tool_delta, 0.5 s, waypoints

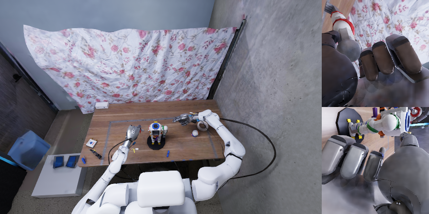R 124 1007 688, -88 16 -45, 12 -84 -52, 42, tips -48 -129 238, -48 -182 242, -20 -140 138, -1 -142 133, 16 -149 128. L -188 1013 614, -19 71 68, 9 -68 73, 27, tips -84 144 212, -85 186 218, -43 152 124, -25 150 119, -8 162 111. Camera 1284, 1 76 65, 100 -1 0

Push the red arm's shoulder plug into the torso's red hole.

R567454432514505486503t500500500i500500500 L496491537551486498473t500500500i500500500m500500500
